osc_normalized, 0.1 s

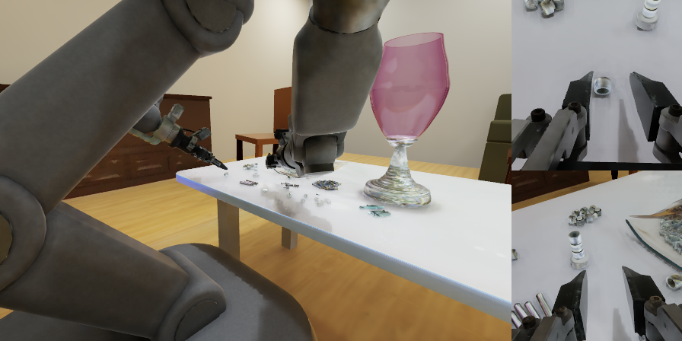R 267 42 58, 47 81 -34, 87 -50 0, 30. L 198 208 37, 78 -24 -58, -28 -96 2, 29. Camera -287 -452 217, 68 70 -23, 72 -70 0

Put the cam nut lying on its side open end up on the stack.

[0.000, 0.000, 0.000, 0.000, 0.000, 0.000, 0.35, -0.007, 0.007, -0.007, -0.011, -0.058, 0.011, 0.35]
